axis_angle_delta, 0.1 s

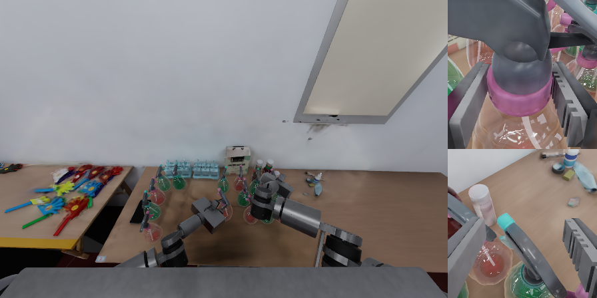R 541 -322 254, 58 -59 -57, -71 -70 1, 41. L 432 -4 229, 66 -65 -37, -70 -71 0, 31. Base. Camera 77 0 895, 75 0 -66, 0 -100 0

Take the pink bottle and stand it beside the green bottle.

right position: 0.0 0.0 0.0; gripper: 4.0
left position: 0.1 0.1 -0.1; rotation: 0.68 0.02 0.73 0.1; gripper: 0.0
base: 0.0 0.0 0.0
